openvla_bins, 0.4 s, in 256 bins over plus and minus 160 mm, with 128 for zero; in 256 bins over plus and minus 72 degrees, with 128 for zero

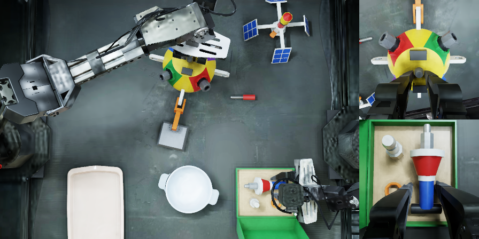R 254 178 873, -57 8 82, -3 -100 8, 31. L 25 -148 785, 0 8 100, -97 -25 2, 16. Camera 907, -1 -8 -100

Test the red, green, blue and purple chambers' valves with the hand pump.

129 128 127 128 128 128 0 128 128 128 128 128 128 59
